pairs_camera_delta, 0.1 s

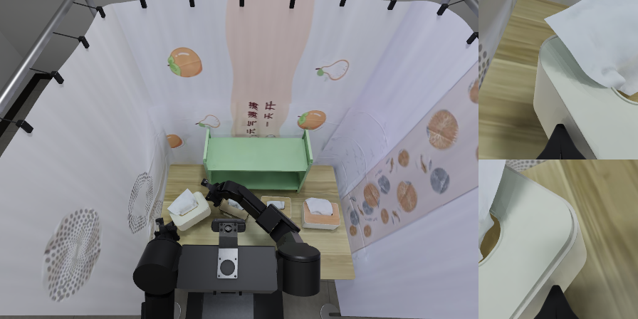R -161 198 1281, -67 36 65, 30 -67 68, 0. L -320 307 1225, 6 -46 89, 97 -17 -16, 0. Camera 1358, 0 -52 -85

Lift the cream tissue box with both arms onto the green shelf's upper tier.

R: position x=+21 y=-8 z=-52 rotation rx=+0.3 ry=-1.9 rz=+4.7 | L: position x=+41 y=-52 z=-37 rotation rx=+4.5 ry=+3.9 rz=+4.7
